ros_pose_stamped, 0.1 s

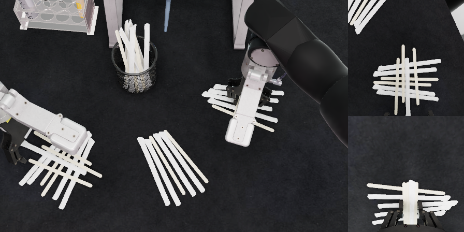R 540 -158 14, 0 0 -100, 26 97 1, 26. L 430 253 65, -5 -11 -99, -90 43 0, 71. Camera 164 -1 855, 38 -1 -93, 2 -100 2
right_pose: {position: {x: 0.5403, y: -0.1579, z: 0.0140}, orientation: {x: 0.131, y: 0.991, z: 0.002, w: 0.001}}
right_gripper: {position: 0.0256}
left_pose: {position: {x: 0.4302, y: 0.2525, z: 0.0654}, orientation: {x: 0.532, y: -0.845, z: 0.034, w: 0.049}}
left_gripper: {position: 0.0711}

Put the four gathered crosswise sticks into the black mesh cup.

right_pose: {position: {x: 0.5389, y: -0.1570, z: 0.0207}, orientation: {x: 0.131, y: 0.991, z: 0.001, w: -0.001}}
right_gripper: {position: 0.0200}
left_pose: {position: {x: 0.4302, y: 0.2525, z: 0.0655}, orientation: {x: 0.532, y: -0.845, z: 0.034, w: 0.049}}
